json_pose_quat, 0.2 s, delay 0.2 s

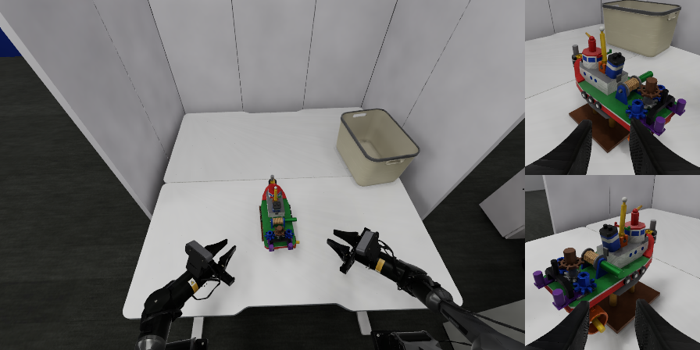R 276 -148 231, 65 73 -22, 74 -67 -2, 35. L 248 179 260, 75 -62 -25, -64 -77 -2, 28. Camera -45 70 929, 65 0 -76, -3 -100 -3
{"right": {"position": [0.276, -0.148, 0.231], "rotation": [0.259, -0.717, -0.314, -0.567], "gripper": 0.035}, "left": {"position": [0.248, 0.179, 0.260], "rotation": [0.202, 0.742, -0.273, 0.577], "gripper": 0.028}}

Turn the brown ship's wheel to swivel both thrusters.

{"done": true}
